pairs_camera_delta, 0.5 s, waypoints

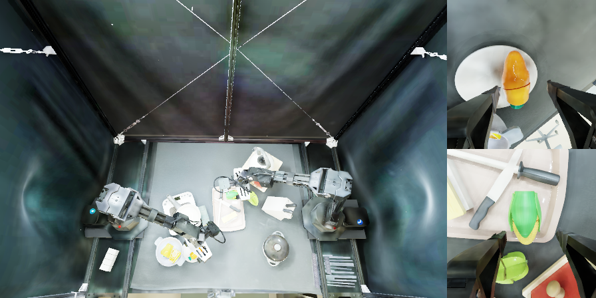R 62 202 1222, -27 46 85, -19 -89 42, 58. L -119 464 1120, -2 65 76, 66 57 -48, 53. Camera 1250, 3 -45 -89

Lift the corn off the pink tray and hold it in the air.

R: position x=+2 y=+18 z=+26 rotation rx=-0.5 ry=+1.3 rz=-1.0 grip=+1 | L: position x=-7 y=+7 z=+10 rotation rx=-0.1 ry=-1.0 rz=+1.1 grip=-1
